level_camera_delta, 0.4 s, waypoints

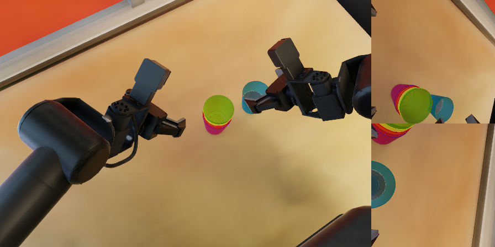R 185 751 373, -45 76 47, 72 0 69, 107. L -49 694 292, 37 77 52, 81 0 -58, 107. Camera 868, 0 94 34, 100 0 0

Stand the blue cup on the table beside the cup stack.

R518454483500499499500 L500500500500500500499
